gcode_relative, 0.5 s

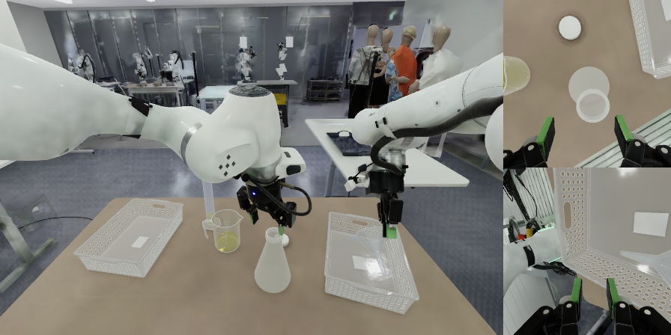R 420 -406 139, -62 11 -78, 75 -22 -62, 28. L 385 -71 199, 19 -12 -97, -53 -85 0, 69. Camera -74 -36 591, 90 1 -45, 1 -100 -1

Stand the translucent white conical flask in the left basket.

T1 G91 G1 X0.0 Y0.0 Z0.0 A0.0 B0.0 C0.0 S27.6
T2 G91 G1 X-3.6 Y-9.9 Z1.4 A0.2 B0.6 C-0.2 S68.3
